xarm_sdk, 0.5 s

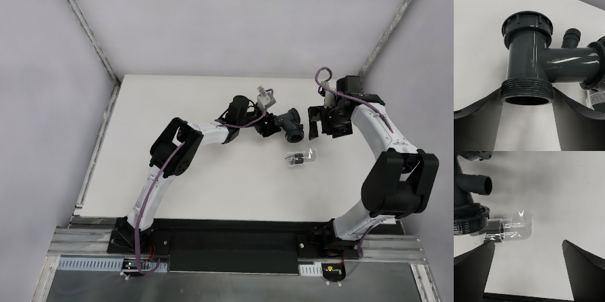R 359 -312 131, 40 6 -92, 12 -99 -1, 82. L 445 -161 80, 30 -94 -19, -92 -33 19, 57. Camera -120 20 846, 49 1 -87, 2 -100 0
right.set_servo_cartesian([358.5, -311.9, 131.0, -179.1, -23.5, 6.4])
right.set_gripper_position(789)
left.set_servo_cartesian([444.7, -161.3, 79.6, 135.1, -74.8, -26.2])
left.set_gripper_position(548)

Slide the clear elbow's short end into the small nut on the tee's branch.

right.set_servo_cartesian([317.8, -318.8, 122.6, -186.7, -21.1, 62.8])
right.set_gripper_position(792)
left.set_servo_cartesian([482.9, -200.2, 48.8, 145.8, -71.2, -41.6])
left.set_gripper_position(160)
